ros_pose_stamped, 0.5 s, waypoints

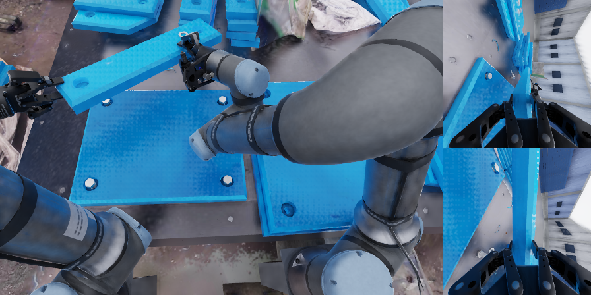R 651 31 171, 74 52 -43, 39 19 90, 47. L 514 350 199, 49 -82 -29, 18 -23 96, 43. Camera 61 6 753, 41 -9 -91, -10 -99 5
right_pose: {position: {x: 0.6515, y: 0.0308, z: 0.1714}, orientation: {x: 0.416, y: 0.737, z: 0.480, w: 0.231}}
right_gripper: {position: 0.0467}
left_pose: {position: {x: 0.5144, y: 0.3503, z: 0.1986}, orientation: {x: 0.770, y: 0.228, z: 0.150, w: 0.577}}
left_gripper: {position: 0.0426}

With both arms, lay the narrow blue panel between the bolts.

right_pose: {position: {x: 0.4389, y: 0.0098, z: 0.1379}, orientation: {x: 0.595, y: 0.610, z: 0.426, w: 0.303}}
right_gripper: {position: 0.0082}
left_pose: {position: {x: 0.4656, y: 0.3550, z: 0.1812}, orientation: {x: 0.819, y: 0.055, z: -0.013, w: 0.570}}
left_gripper: {position: 0.0040}
